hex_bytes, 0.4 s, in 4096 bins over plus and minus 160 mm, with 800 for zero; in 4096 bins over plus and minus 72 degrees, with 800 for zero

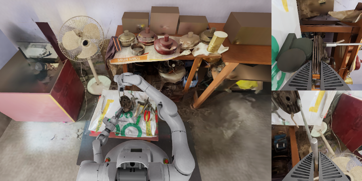R -199 885 840, -38 66 64, -92 -34 -20, 11. L -171 1164 701, 47 0 88, 0 -100 0, 23. Camera 1290, -2 78 63, 100 3 0

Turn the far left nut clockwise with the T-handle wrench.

7F572E7A78957EEB09FFF800800800800800800FFF
